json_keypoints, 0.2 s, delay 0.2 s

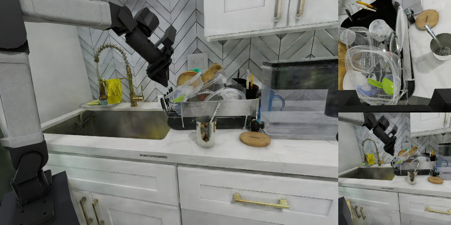R 451 39 461, 68 -16 -72, -64 -60 -48, 37. Camera 99 -477 543, 54 78 -32, 80 -59 -8
{"arm": {"points": [369.2, 57.7, 546.6, 469.2, 56.1, 474.4, 432.7, 21.9, 447.1]}}

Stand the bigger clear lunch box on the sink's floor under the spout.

{"arm": {"points": [387.8, 51.4, 530.7, 486.4, 50.5, 456.8, 450.4, 16.4, 430.5]}}
